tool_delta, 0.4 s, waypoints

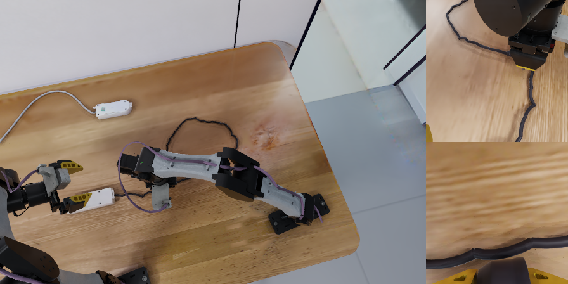R -167 910 206, 0 100 0, -99 0 -13, 24. L -366 739 170, 77 50 40, 46 -1 -89, 80. Camera 942, 0 93 37, 100 0 0

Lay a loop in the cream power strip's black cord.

R590471504501500476476 L501503500498501498501
